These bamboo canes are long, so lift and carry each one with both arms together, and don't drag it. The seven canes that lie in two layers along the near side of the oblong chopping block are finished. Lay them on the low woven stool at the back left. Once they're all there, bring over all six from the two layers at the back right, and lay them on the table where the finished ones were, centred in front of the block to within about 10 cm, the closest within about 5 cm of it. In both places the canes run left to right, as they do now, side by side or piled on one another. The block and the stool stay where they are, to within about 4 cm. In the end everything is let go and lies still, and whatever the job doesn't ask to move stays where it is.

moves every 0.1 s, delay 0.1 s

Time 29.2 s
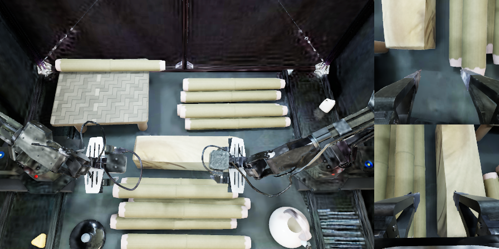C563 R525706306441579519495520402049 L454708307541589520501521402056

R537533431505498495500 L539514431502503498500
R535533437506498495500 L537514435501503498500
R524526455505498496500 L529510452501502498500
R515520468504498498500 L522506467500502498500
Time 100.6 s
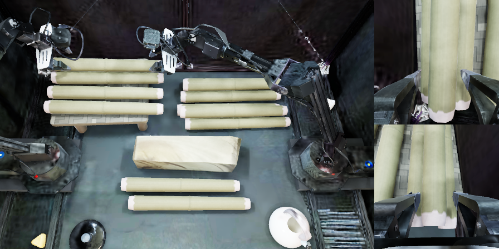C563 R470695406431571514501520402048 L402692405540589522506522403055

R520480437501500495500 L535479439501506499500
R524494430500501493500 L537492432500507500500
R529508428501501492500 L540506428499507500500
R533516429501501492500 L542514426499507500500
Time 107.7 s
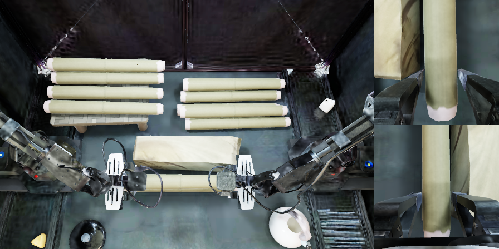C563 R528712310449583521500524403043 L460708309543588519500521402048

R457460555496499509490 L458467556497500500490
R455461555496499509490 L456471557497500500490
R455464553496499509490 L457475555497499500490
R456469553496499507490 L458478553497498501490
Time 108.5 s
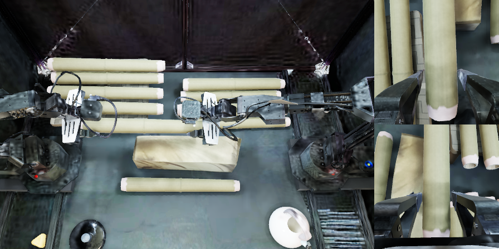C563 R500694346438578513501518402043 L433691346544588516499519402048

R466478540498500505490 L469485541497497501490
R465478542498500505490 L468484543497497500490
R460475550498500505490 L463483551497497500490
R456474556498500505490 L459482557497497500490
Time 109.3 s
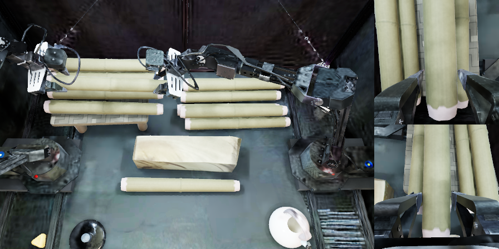C563 R472688380434574509501513401043 L405683380541590513499515401047

R473498535501500505490 L474512538
R481505527501500505490 L480519529
R489511517501500504490 L488525518
R493513508501500504490 L492530511
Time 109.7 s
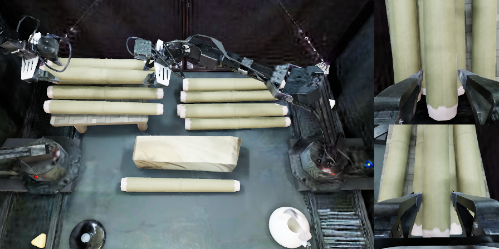C563 R465695390433574508501512401043 L398690389541590513499515401047

R496510504501500504490 L495526506
R497505502501500504490 L496521504
R497499500501500503490 L497515503
R498496500501500503490 L497511503
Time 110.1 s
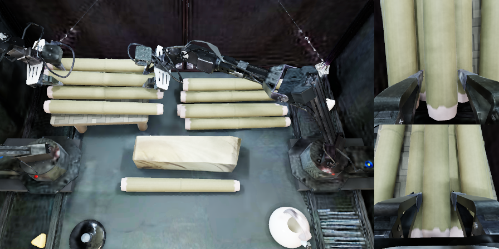C563 R465702391432573508501512401043 L397697390541590514499516401047

R498492500501500503490 L497506502
R497492499 L497505501
R497492498 L497504501
R497492498 L497504501
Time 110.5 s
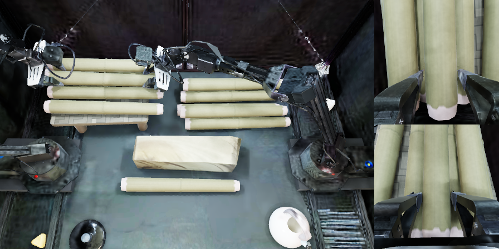C563 R465702391432572509501513401043 L397698390541590515500516401047

R498492499 L497504501
R498492499 L497504501
R498492499 L497504501
R498492499 L497504501
R497491498 L497504501
R498492499 L497504501
R498493498 L497504501
R498493499 L497504501
R498493499 L497503501
R498493500 L498503501
R499494501 L498502501
R499494501 L498502500
R498494500 L498502500
R499495501 L498502500
R499495501 L498501500
R499495501 L498501500
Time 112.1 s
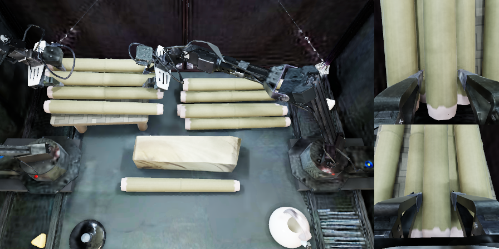C563 R464701391431572509501512401043 L397699390541590515500516401047

R499497501 L498501500
R499497500
R499498501
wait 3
R500502500 L499501500
R500505499 L499503500
R500505499500500500514 L499502500500500500514
R500505499500500500507 L500502500499500500508
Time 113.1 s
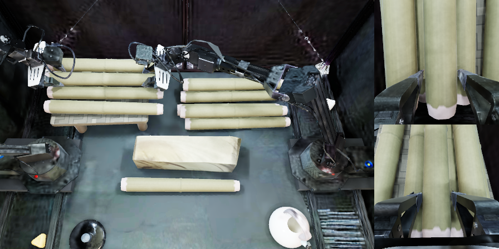C563 R464700391430571509501514401044 L397699390541590515501515401048

R500499497 L500495499500501500505
R502495495 L506486498501503499500
R504481490 L509470495502503499500
R505466486 L511456494503503499500
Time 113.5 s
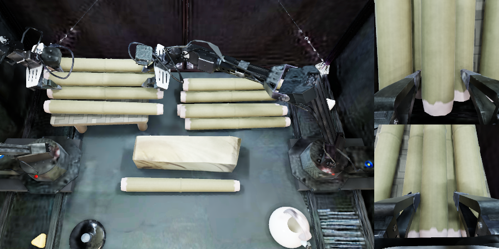C563 R464699391431571510501515401049 L395699389540591512505511401055

R516462473498501497506 L522456482504504499510
R527467461499502494506 L533462470505505499510
R542484446500502489500 L548474457506506499506
R552498437500502485500 L555487446506507499500
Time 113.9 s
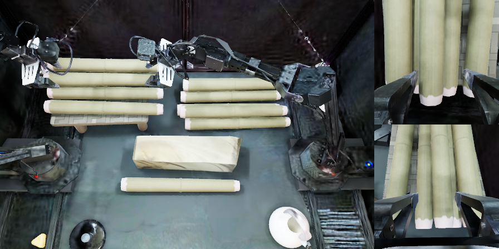C563 R472686382434574512500516401055 L402687381539591516507514401064

R556511433501503483500 L557498439505507499500
R557518433501503483500 L556505437505507498500
R552523438501503485500 L550509441505507498500
R548524444501502486500 L545510446505508499500
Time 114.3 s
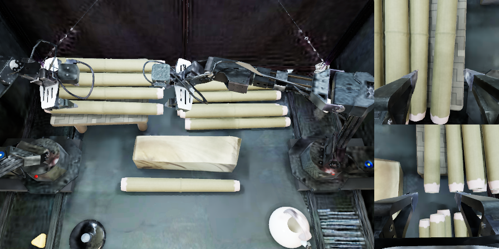C563 R490688360448584517500519402055 L421689361540590519507517402064

R544526451501502487500 L539511451504508499500
R541526454500503488500 L536511453504508499500
R540527453500503489500 L534512452504507499500
R541528452501503489500 L535513451504508499500
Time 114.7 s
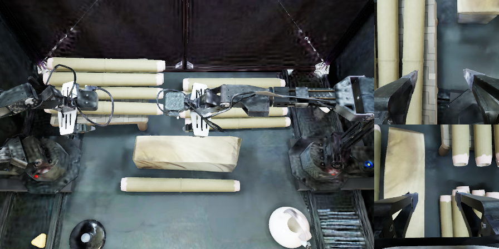C563 R503693343457588519499521402055 L434693345542589520507518402064

R545532445501502489500 L539518444504508500500
R549536441501502489500 L542520440504507500500
R551539439502502489500 L544524434504508500500
R553542439502502488500 L546525433504508499500
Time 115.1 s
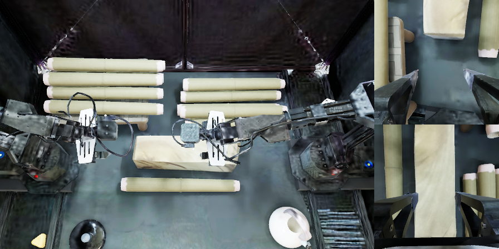C563 R518701323465592521498521402055 L447703326540589521505520402064

R549545446503502489500 L544526438503507498500
R547547453503502490500 L541527443502507498500
R539550468503501492500 L533530454501506497500
R533554478503501493500 L527533463501506498500
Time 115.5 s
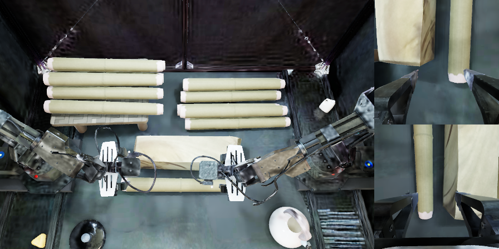C563 R531712305472593521499522402055 L460715310540589522504523403064

R523549493503501494500 L518526476500506498500
R517542502503501495500 L511519484500505498500
R513530506503501495500 L507507489500504498500
R511520506503502496500 L503501490500505498500
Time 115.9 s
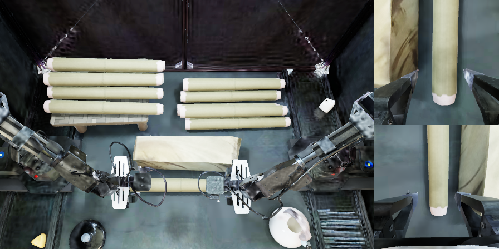C563 R535722302472594521500522402055 L465725306541589522503523403064

R510515506503502496500 L501497492500505499500
R511515505503501495500 L500496492500504499500
R511515505503501495500 L499496492500504499500
R511514505503501495500 L499496493500503499500
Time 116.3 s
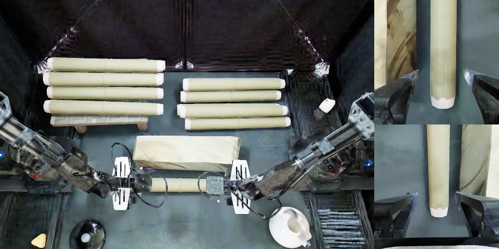C563 R535724302473594522499523403055 L466725306542588521502523403064

R509510504502501496500 L499496493500503499500
R505506502 L500496495
R503503501 L501496497
R502502500 L501497499
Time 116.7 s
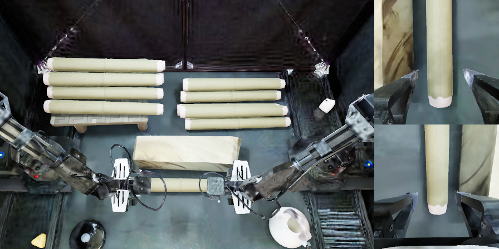C563 R537726303476594524499525403055 L465724304543588520500523403064

hold
hold
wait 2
R500505502 L500506501
R500510503 L500511502
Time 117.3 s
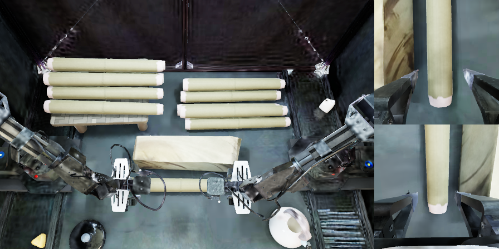C563 R538727303477594524499525403055 L466724304544588520500523403064

R499518505 L499520504
R499523508 L499527508
R499520508 L498526508
R498516509 L499521508
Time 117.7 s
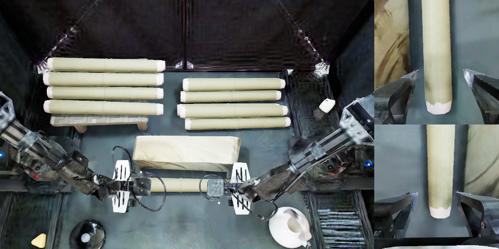C563 R538733304477594524500525403055 L466730305544587519499522402064

R498512507 L498516507
R498509506 L498514507
R499505506 L498510507
R499502505 L498508506
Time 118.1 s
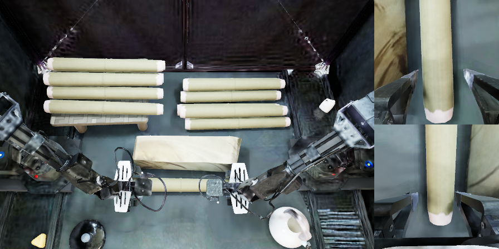C563 R538736305476594524500525403055 L466733305545587519498522403064

R499501504 L498506505
R499501504 L497505505
R499500504 L497505505
R499500504 L497505505
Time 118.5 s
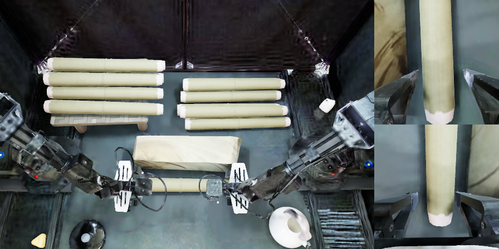C563 R538737305476594524500525403055 L466734306544588519498522403064

R499500503 L498504503
R499500502 L499502502
hold
hold
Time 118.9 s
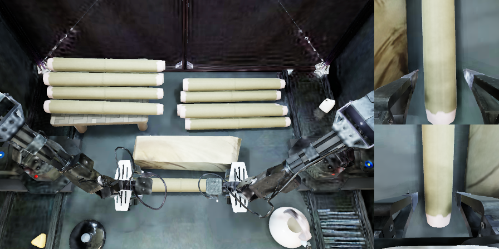C563 R538737306476594524500525403055 L465735307543588520499523403064

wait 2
R500499500500500501475 L500500500500500501465
R500500500500500500475 L500500500500500501465
R500500500500500500485 L501499499500501500478
R500500499500500500488 L501499499500501500482
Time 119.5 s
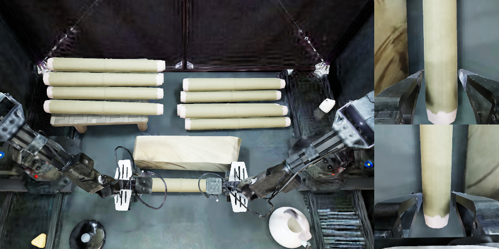C563 R538737306476594524499525403042 L465735307543588520500522403048

R500499499500500500488 L501500499500500500482
R501500499500500500488 L501500499500500500482
R500496499 L501495499
R501492500 L501491499
R500477500 L501477499
R499465500 L500465499
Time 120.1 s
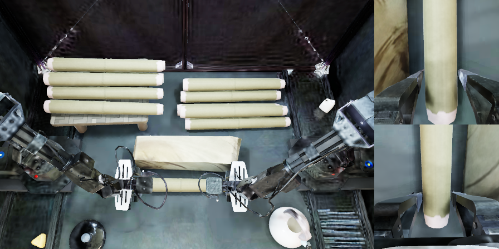C563 R538735306476594525499525403042 L465733307542589520499522403048

R497448503 L497448503
R493437506 L495436506
R488435513 L490435513
R485440518 L486439518
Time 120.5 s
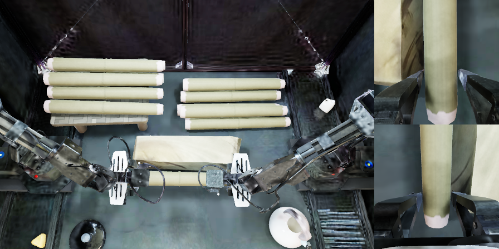C563 R536719308476594525499525403042 L464717309542589520499523403048

R478446527498500502490 L480445527
R473448533498499503490 L475448534499500498490
R466454542498499505490 L469454543498500498490
R462459546498499506490 L466459548
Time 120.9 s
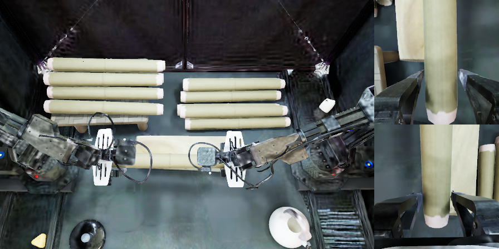C563 R526700321475594524499524403042 L454697321542589519499522402048

R458465551497499506490 L461468552
R455468552497499506490 L458473554498499499490
R456473548497499506490 L459479550
R459476544498499507490 L462482545498499500490
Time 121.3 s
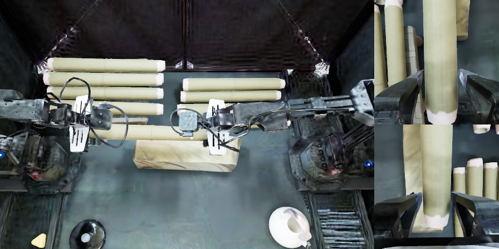C563 R512690339470593521499522402043 L439686340543588518499521402048

R461479538497499507490 L465485539
R462480537498498507490 L466486537497498500490
R462481537498499507490 L466487536497498500490
R461482537498499507490 L465489536497498499490
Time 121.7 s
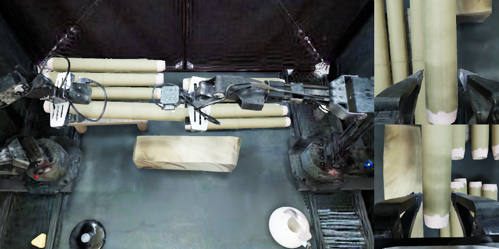C563 R498687352464592517499518402043 L426682353543589517498520402048

R457484539498499508490 L461491538497497499490
R453486542498499509490 L457493541497497499490
R450492543498499509490 L453500541497497500490
R449496543498499509490 L451506541496497499490
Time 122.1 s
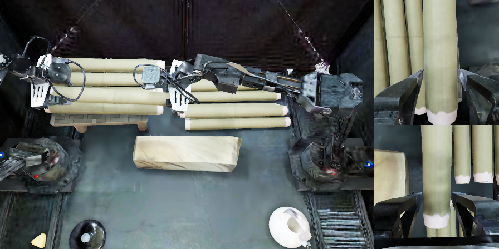C563 R482686365458590513500515401043 L410681366541590515498517402048

R459507534499499508490 L461518532497498499490
R470515526500500506490 L471527524498497499490
R483518515501500504490 L484532514
R492518509501500504490 L492534507
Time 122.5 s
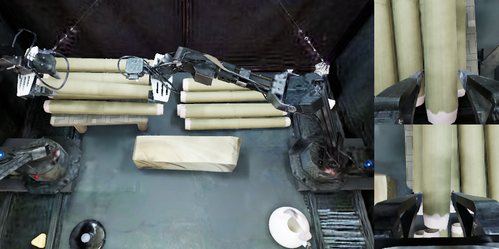C563 R471695373454588511500513401043 L399689374541590513498515401048

R497512505501500504490 L497528503
R499507504501500503490 L498522502
R499500503501500503490 L499515501
R499497503501500503490 L498512502
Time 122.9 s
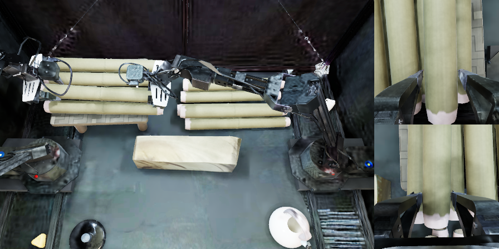C563 R471703373454588511500513401043 L399697375541590513498516401048

R499493503501500503490 L498507502
R499492502 L498505501
R499492503 L498503500
R499492503 L498503500
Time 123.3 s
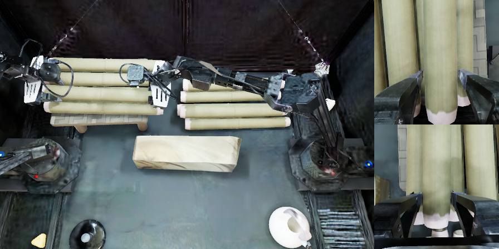C563 R471703374453588511500513401042 L399698375541590514498516401048

R498493502 L498502500
R499492502 L499502500
R500493502
R500493502
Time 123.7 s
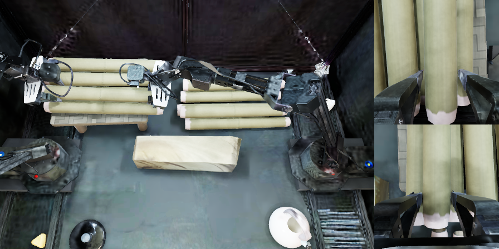C563 R470703374453587512500513401042 L398698375541590514499516401048

R500494501
R500494500
R500494501
R500495501
R500495501
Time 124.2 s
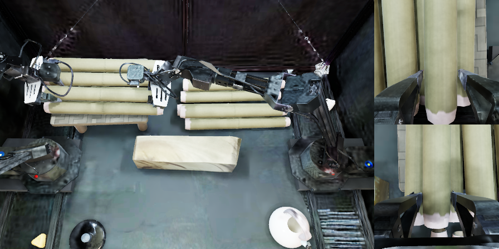C563 R470703374452587512500513401042 L398699375541590514500515401048

R500495500
R500496501
R500497500
hold
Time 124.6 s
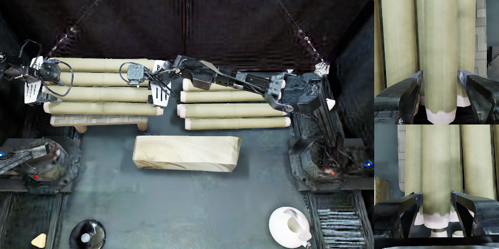C563 R470702374452587512500513401042 L398699375541590514501515401048

hold
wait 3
R500503501 L500502500
R500506502 L500504500
R500506503500500500514 L500504499500501500514
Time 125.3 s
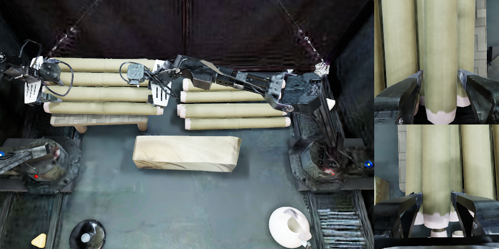C563 R470702374452587512500513401042 L398699375541590514501515401048

R500505504500500500506 L500503499500501500507
R500499502 L500495498
R500495498 L501488497
R501481493 L504474497
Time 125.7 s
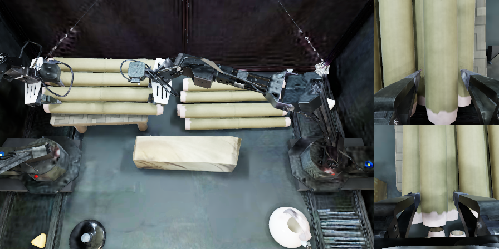C563 R471700376452587513499514401048 L398699374541590512501513401055

R503469493 L506462498
R515469492 L520460498
R526473491499500499500 L532464497502502500500
R546485493499500496500 L552472498503503500500
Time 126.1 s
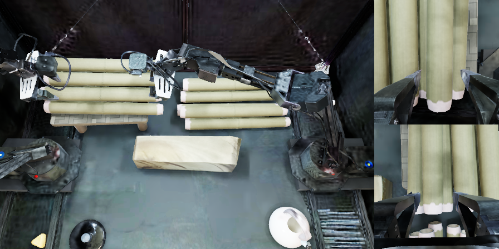C563 R475687374450586513499515401048 L402688373541590513504512401055

R560497494498500493500 L565479498503503500500
R573508496498500491500 L579487500504504499500
R579513496498500491500 L586493501504504499500
R582520497498500490500 L589499501503503499500
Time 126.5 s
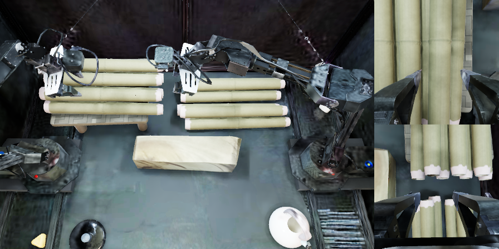C563 R496682374455588514499515401048 L423685373541591513504512401055

R582523496497500489500 L590501501503503499500
R581528495497500488500 L590502500504503498500
R582530494497500487500 L591503499504503498500
R581533493497500486500 L591506498503502498500
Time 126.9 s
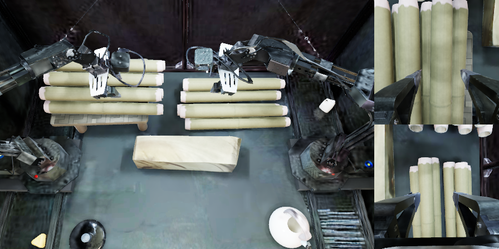C563 R529685375464592515500516401048 L457688374540591512504512401055

R581535493496501485500 L590508497503502497500
R580539492496501484500 L589511495503502497500
R580542491496501483500 L588513492503502497500
R574548490496500484500 L584519491503501497500
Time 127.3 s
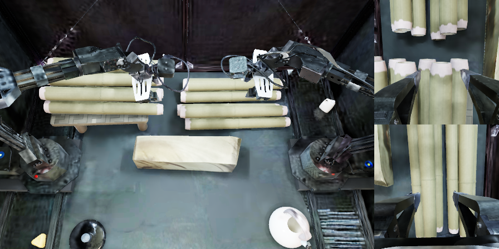C563 R558691374477596516501517401048 L486696374539591513505512401055

R569553490495500485500 L579522491503502496500
R554559493495500488500 L563528493502502496500
R542562495495500491500 L550531496502502496500
R524554496495500494500 L532524498502502496500
